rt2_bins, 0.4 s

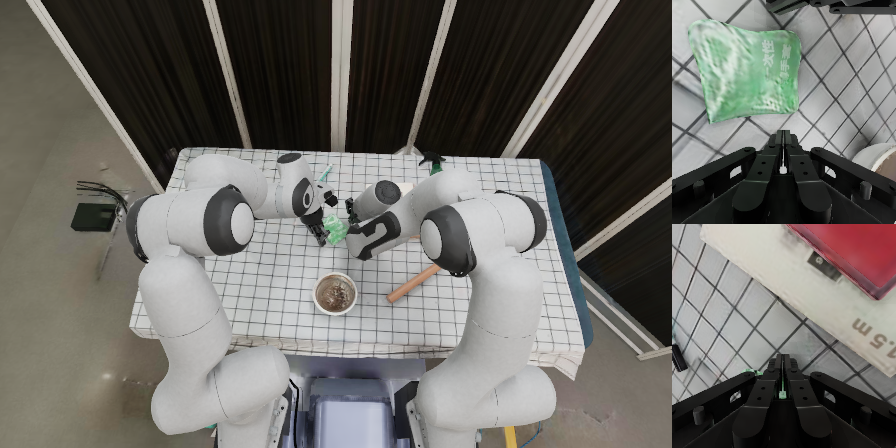R 566 -13 30, 29 23 -93, -73 -57 -37, 1. L 480 88 36, -28 -26 -93, -68 -63 38, 1. Camera -86 44 1150, 49 0 -87, 2 -100 1

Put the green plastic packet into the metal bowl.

0 128 128 129 128 128 128 254 128 128 128 128 127 128 255
